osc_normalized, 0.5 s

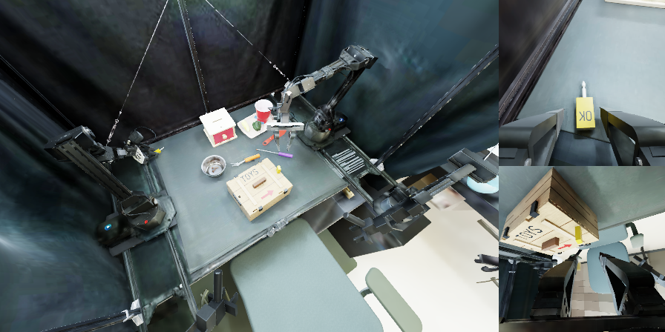R -83 -155 185, -52 30 -80, -51 -86 0, 31. L 341 361 18, 21 -73 -65, -96 -26 -2, 40. Camera -434 216 837, 45 -26 -85, -50 -87 0

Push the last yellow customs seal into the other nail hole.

[0.001, 0.004, -0.004, 0.000, 0.000, 0.000, -0.04, -0.002, -0.002, 0.001, 0.006, 0.006, -0.003, -0.13]
